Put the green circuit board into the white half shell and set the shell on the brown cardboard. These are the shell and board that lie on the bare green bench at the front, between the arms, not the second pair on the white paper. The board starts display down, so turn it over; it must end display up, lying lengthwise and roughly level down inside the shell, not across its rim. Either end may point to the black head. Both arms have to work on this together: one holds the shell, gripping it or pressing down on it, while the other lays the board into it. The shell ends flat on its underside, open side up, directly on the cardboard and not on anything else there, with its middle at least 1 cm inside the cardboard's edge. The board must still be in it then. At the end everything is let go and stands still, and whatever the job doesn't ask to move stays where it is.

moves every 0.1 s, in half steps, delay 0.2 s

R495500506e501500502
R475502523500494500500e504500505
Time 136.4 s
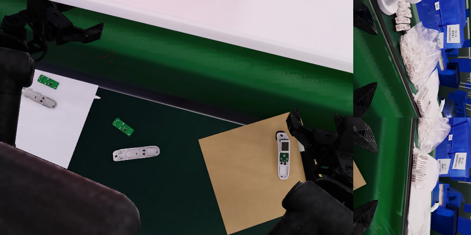C579 R594687294516559579598497482095e526648183 L445686365556555561574499433095e399650242

R445502547500484500500e506500508
R416504568503478500500e509500513
R390506580503474500500e512500516
R364512584502468499500e512500521
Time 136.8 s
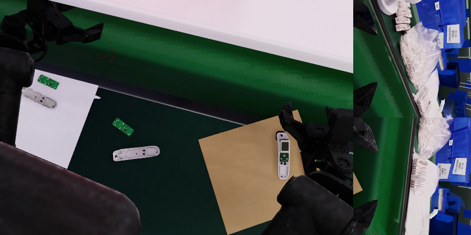C579 R587687300511559580599497488095e527648184 L445686365556555561574499433095e399650242

R339514585502462499500e515500524
R319520577500460500500e518498524
R304524561499458498500e518498524
R293530542498456497500e518498524
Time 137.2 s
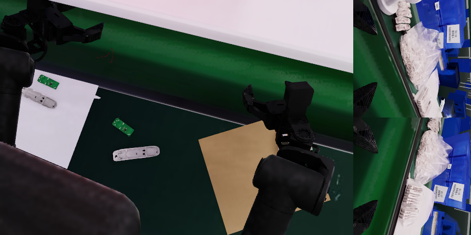C579 R558690316492558581599498511095e529648187 L445686365556555561574499433095e399650242

R287540516495454496500e518498524
R290548490492454496500e518496521
R299554465492456496500e519496519
R311558444492456496500e518496514
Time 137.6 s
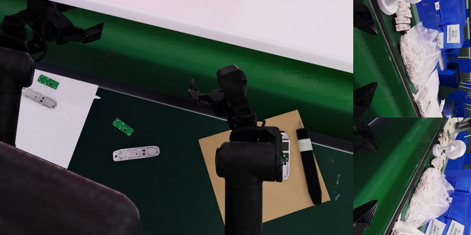C579 R517697322470560574591497540095e532647191 L445686365556555561574499433095e399650242

R332564425491458494500e517496513
R354566411491462494500e517496510
R376566405490466493500e516494508
R399562402491470491500e515496507
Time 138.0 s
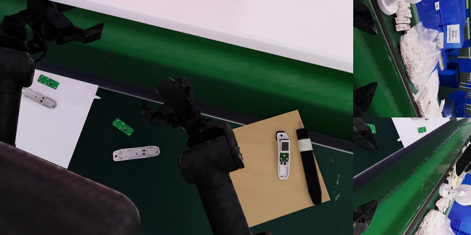C579 R480709311452565559576498565095e535647194 L445686365556555561574499433095e399650242

R421552409493474493500e514496505
R442546421494480495500e512496503
R462534441495486496500e510496503
R481522464496490498500e507498503
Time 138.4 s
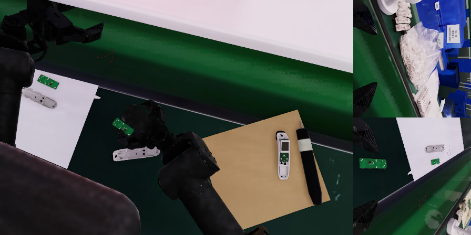C579 R460720292444570544562499579095e538646195 L445686365556555561574499433095e399650242

R495508486e504498502
hold
hold
hold
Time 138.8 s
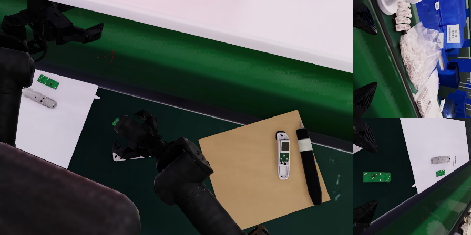C579 R456723286443572539557500582095e538645195 L445686365556555561574499433095e399650242

hold
R498506504499500496491
R493510507497500492491
R482518513493500490469
R476526518491502487473
R474528519491502487463
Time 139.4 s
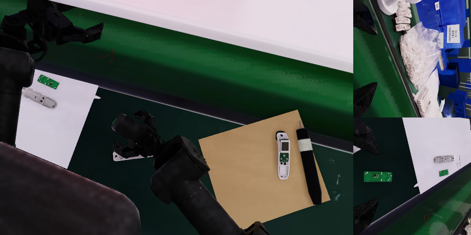C579 R456726286446575538557500582087e537646198 L445686365556555561574499433095e399650242

R473526517492500489475
R482526513497500492483
R487524509500500497492
R497522502e500498517
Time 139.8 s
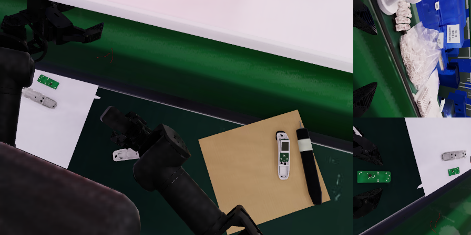C579 R452732289453582534558500581050e529647205 L445686365556555561574499433095e399650242

R498516501e505496516
R504508505499498498460
R503504500499500498460
R498500501500500500463
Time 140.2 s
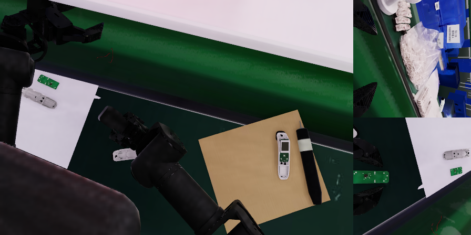C579 R451735289453582533558500582041e528647208 L445686365556555561574499433095e399650242

R497500500501500502473
R496500498500500500473
R499502496500500500473
hold
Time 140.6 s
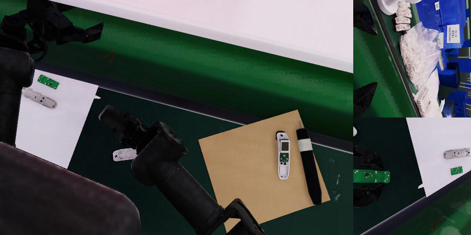C579 R451735290454582533558499582027e528647209 L445686365556555561574499433095e399650242

hold
hold
hold
R500492500 L504500492498500497500
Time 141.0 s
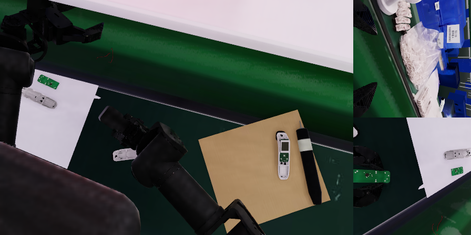C579 R451735289454582533558499582027e528647208 L445686365556555561574499433095e399650242

R500484500 L508502484495502494500
R508468501499506508490 L519506461487504482494e475494489
R517454503499510518490 L525508442481506477494e468494484
R538450505496520535490 L525514422474510472489
R551450505495528548490 L539512410471510464491
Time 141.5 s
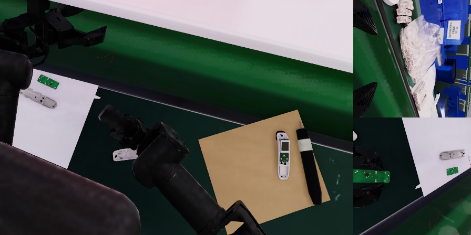C579 R451730290451580534559502580027e530647206 L449687360563553557572488431093e398650240

R570458504494534554490 L539516405467508462488
R570460501495534558490e534488424 L543516402466510460491e476492468
R572464500494536559490e521490433 L541518403466510460488e467488472
R576468499492536557490 L533526402467512465492
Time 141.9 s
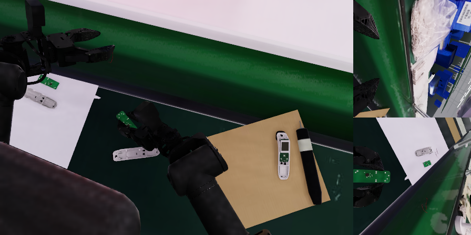C579 R459718292432559544568528568027e537646193 L458688342580544540559456432081e397649234

R569466499494536559490 L540520399467512462489
R569466499492536560490 L544518401466510460492
R566464502492536560490 L546518400466510460488e483492480
R565460505495536561490 L546516400466510460491e476492488
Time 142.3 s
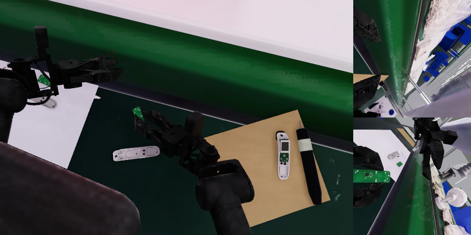C579 R472708293425528560563559550027e538645182 L466690322593527525536428441069e394648229

R562458504495534561490 L538526396466514463488
R562460504493534562490 L544520397465514461492
R558462505494532556490 L541516413468510466490
R552466504495530551490 L540512426475508469493e497502510
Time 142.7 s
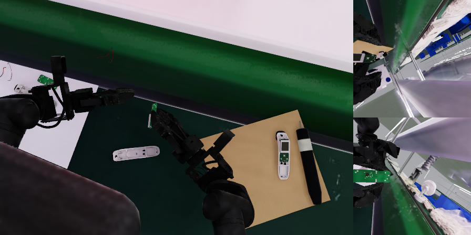C579 R485698294436499577540585535027e532645176 L475693302599502513508409459057e392647227

R537476503496522535490 L528508450482506479494e485500516
R523486501498514521490 L515514459487506489500
R510492500500506510490 L505502484496502495500
R503496500e508500501 L504500495e494500505
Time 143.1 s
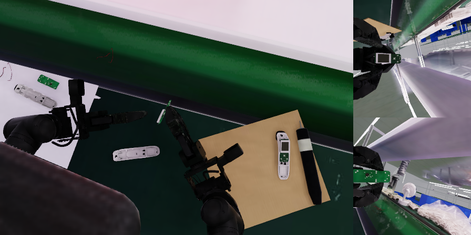C579 R494692295453484587518595527027e527645173 L482695289599485509488404474048e392647228

R503500500e510498503
L500504497
R504500502 L499504498
hold
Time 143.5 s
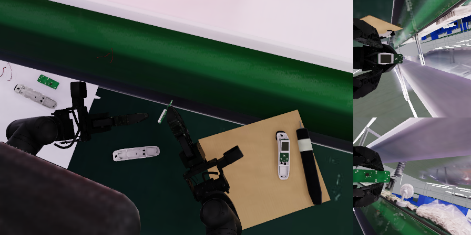C579 R494691294455483588515595526027e527645173 L483694288598484509487404475047e392647228

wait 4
L506498501
L514496502498502501500
L526492506498506501500e490502524
L539486509500506500500e489502533
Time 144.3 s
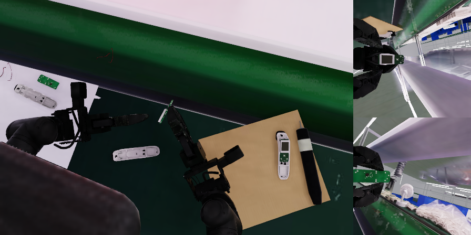C579 R495691295455483588515595526027e527645173 L483695288598485509487404476047e392647229

L535492504501506502495
L530494500501504502495
L521496502
L516494501e491498514
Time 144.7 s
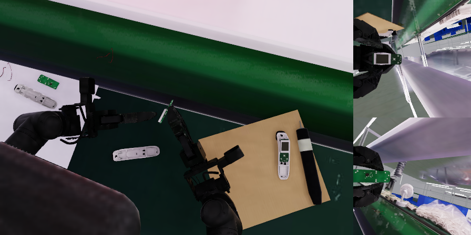C579 R495691295455483588515595526027e527645173 L489694289599486506488404476045e391647233

L510496500499500498460e488498514
L502504496498502501460
L502502499500502500465
R497498500 L500500500501502502481
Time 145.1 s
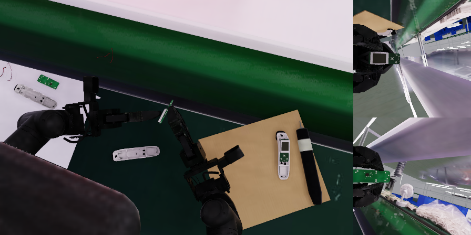C579 R495691295455483588515595526027e527645173 L491693289599485505487404477027e390647235

R493496500
R496498501
R496500501
R496500501
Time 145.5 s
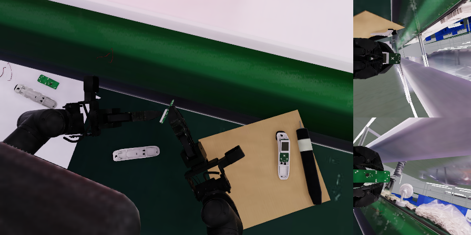C579 R495691295455483588516595526027e527645173 L491693289599486505487404477000e389647235

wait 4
L502502499500500500540
L502502499500500500540
L502498499499500498533
R504502499 L503494498499500498516
R507500500 L501498502500500500505
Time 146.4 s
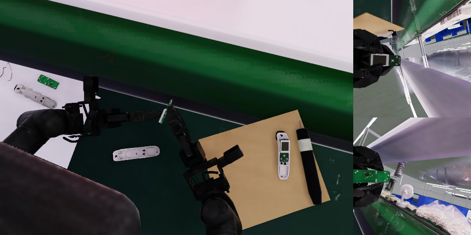C579 R494691295455483588515595527028e527645173 L491693289599487505488403477029e389647235

R506500501
R504500499
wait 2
L506500501499486496500
L513502501498472494500
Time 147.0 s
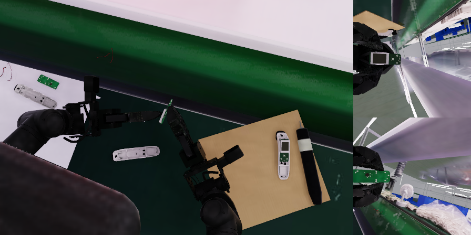C579 R495691295455483588515595526027e527645173 L492693289599486505488403477039e390647234

L510504490495482496500
L501502492496494498500e494496492
L497498502e487498507
L499504496
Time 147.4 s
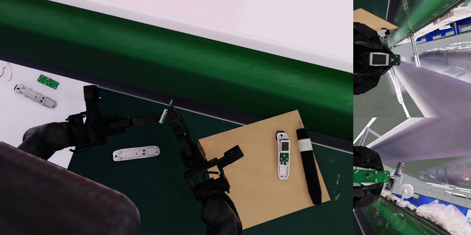C579 R495691295455483588515595526027e527645173 L493693289597483517487404477039e393647228

hold
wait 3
L497500500500500500495
L497500500500500500495
L499500498500500500461
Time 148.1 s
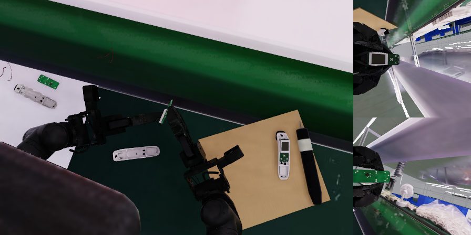C579 R495691295455483588515595526027e527645173 L493693289597483517487404477039e391647229

L499500498500500500464e487498509
L500500500500500500473e487498509
L499502498500502500474
L500500500500500500474
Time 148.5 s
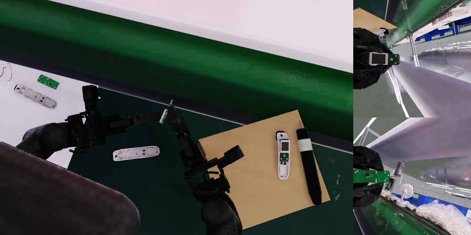C579 R495691295455483588515595526027e527645173 L493693289597483517487404477026e390647229

hold
hold
hold
hold
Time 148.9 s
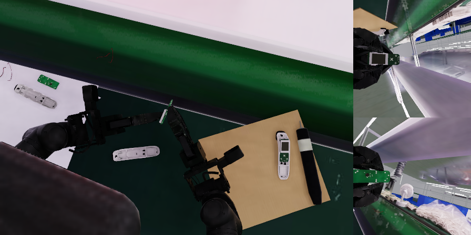C579 R495691295455483588515595526027e527645173 L493693289597483517487404477026e390647230

hold
hold
R500500500500500500521
R500500500500500500521
R500500500500500500518
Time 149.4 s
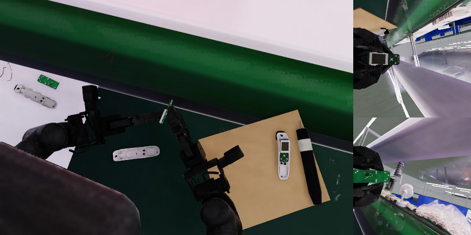C579 R495691295455483588515595526028e527645173 L493693289597483517487404477026e389647230

R500500500500500500508
hold
hold
hold
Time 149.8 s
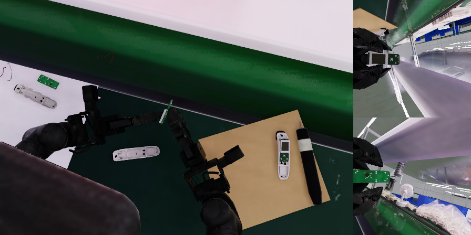C579 R495691295455483588515595526046e527645173 L493693289597483517487404477026e389647230

hold
R506504491 L497500500
R510506480502498499500 L492502499
R511518465505490489500 L481504494504504505490
R507526455509482479500 L474508492508506511490e458486513
R499532461518472467500 L467514485519512523490e437478516
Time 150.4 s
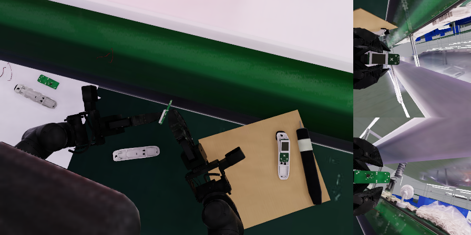C579 R495691292453482587516595528046e528645173 L492693289597484516488404477026e388646230

R490534470522462459500 L464518471526520533490
R486536478524458455500 L461516467533524543490
R487534482528458453500 L458516466539528546490
R483534483528456453500 L458514466540528548490
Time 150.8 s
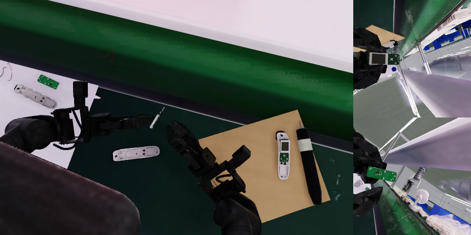C579 R493698283431485571529584546046e535645178 L485697285600502505503407463026e377641233

R484532485528456453500 L458516466540528548490
R485532483528458453500 L459512463540528548490
R484534482528458453500 L460514465540528548490
R483534480528456453505 L461512464539530546490e466468522
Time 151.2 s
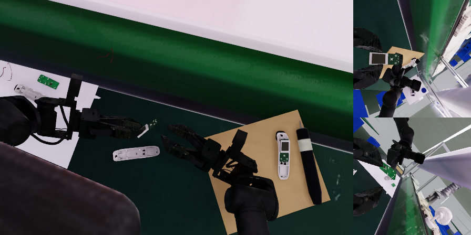C579 R489705278410501544536561571046e542644189 L476702279592538492524427436026e363633236

R484534482528456453505 L461514464538530549490e478478524
R484530482529456454500 L465510466539528546490
R483530480529456454500 L466508467539530546490
R483530480529456454500 L468512466537528545490
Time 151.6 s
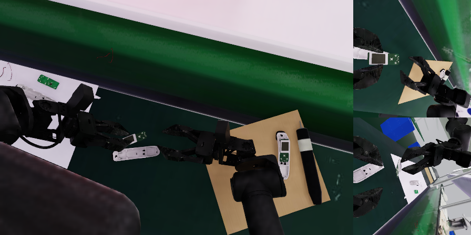C579 R485713273405527517526534590050e547642196 L466707273570571491531459414026e357627241

R481530481528454453500 L478510469536528543490
R483526483525458457500 L490514470526522533490
R483520487525464462500 L508512477520518520490
R489514488517474475500 L509516486511510509490
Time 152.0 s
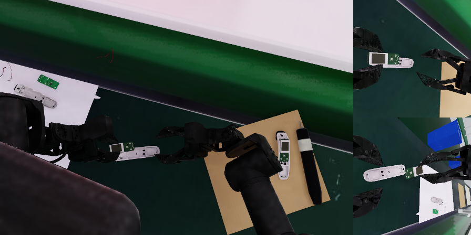C579 R482721268418557496503510599050e552639200 L458712267541591502522492403026e360630247

R490506493511482485500 L515512489504504502490
R498504497506492491500 L507508500
L506502501
L504498505
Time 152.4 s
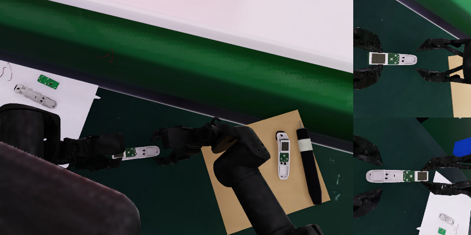C579 R480724266430571490487500599050e553638202 L459714264535594506516500401026e365634249

L502498503
L502498503
L504498502
L504498502
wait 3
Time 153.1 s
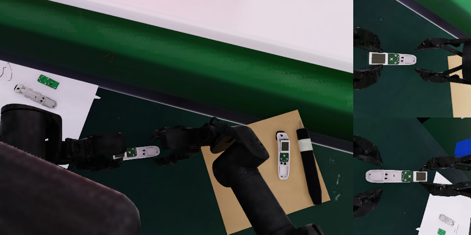C579 R480724266430571491486500599050e553638202 L459714264535594506516500401026e366635249

R499510498 L503506500
R499518498 L506514501
R496532498 L512528499
R494538499500500503500 L516538498
R494536499 L513538498
R496532501 L508534497
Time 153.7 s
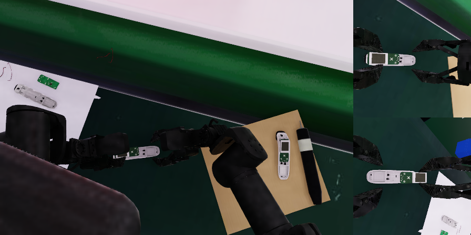C579 R480728266430571491486499599050e552639203 L461718264535594506517501401026e367636249

R494522502 L503524498
R494516502 L499516496
R497506502500500500460 L500508497
R498502501500500500460 L499504496e498498511
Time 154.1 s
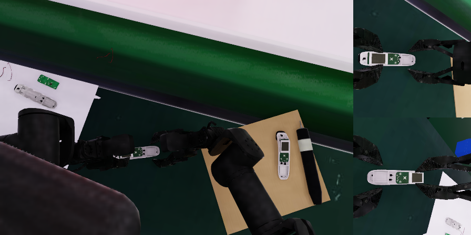C579 R479734266430570490486500599050e549640205 L463723265535594506517501401026e369637250

R500500503500500500460 Le498498511
R498500501500500500466 L495502504
R498500501500500500466 L496502501
R498500501500500500466 L496502498
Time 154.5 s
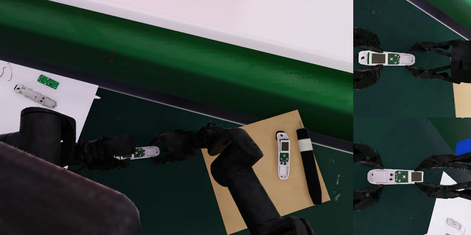C579 R479735266430570490486500599034e548640206 L463724264535593506517500401026e369637251

L496502498
L496502498
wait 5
L501506502502502499490
L502512503500502497490
L500510503
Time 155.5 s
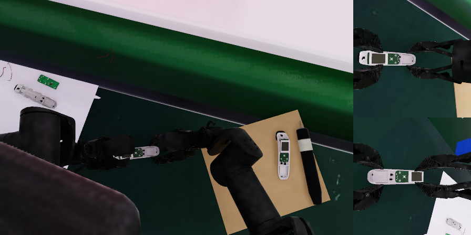C579 R478735266430570490486500599034e548641206 L463724264535594506516500401026e369637251

L500506503
L501506502
L501506502
L500506503
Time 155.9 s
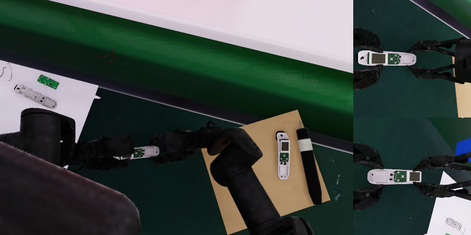C579 R478735266430570490486500599034e548641206 L463726264536593506516500401026e368636252

L501506502
L500508503
L497510502
L498508501
